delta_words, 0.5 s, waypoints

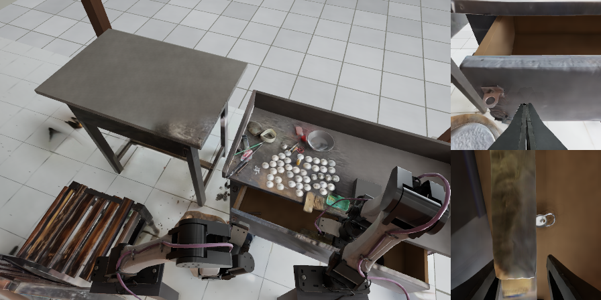R 411 960 254, 0 100 0, 38 0 92, 43. L 55 935 292, 35 37 86, 93 1 -38, 0. Camera 881, 0 82 57, 100 0 0

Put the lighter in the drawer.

R right 7 up 63 away 16 tipaway 2 cw 1 tipright 2 open 1 L right 0
